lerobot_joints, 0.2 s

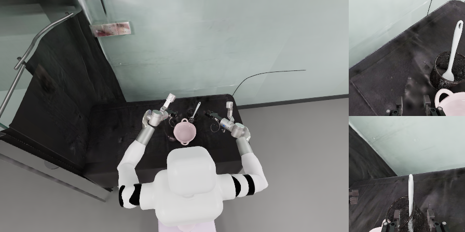R joints 13 38 -10 -84 62 28 23, 567 -233 159, 77 59 -24, 41 -74 -53, 43. L joints -44 16 39 -84 -32 58 -6, 590 7 171, 60 -48 -64, -63 -78 0, 34. Camera -146 47 1271, 53 -3 -84, -8 -100 -1
{"right_j1.pos": 13.1, "right_j2.pos": 38.4, "right_j3.pos": -9.6, "right_j4.pos": -84.3, "right_j5.pos": 61.8, "right_j6.pos": 27.7, "right_j7.pos": 23.4, "right_grip.pos": 61, "left_j1.pos": -44.1, "left_j2.pos": 16.0, "left_j3.pos": 39.4, "left_j4.pos": -83.6, "left_j5.pos": -32.0, "left_j6.pos": 58.0, "left_j7.pos": -6.0, "left_grip.pos": 49}

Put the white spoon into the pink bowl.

{"right_j1.pos": 17.3, "right_j2.pos": 35.9, "right_j3.pos": -12.3, "right_j4.pos": -80.8, "right_j5.pos": 60.3, "right_j6.pos": 27.6, "right_j7.pos": 23.0, "right_grip.pos": 60, "left_j1.pos": -44.1, "left_j2.pos": 16.0, "left_j3.pos": 39.4, "left_j4.pos": -83.5, "left_j5.pos": -32.0, "left_j6.pos": 58.0, "left_j7.pos": -6.0, "left_grip.pos": 48}
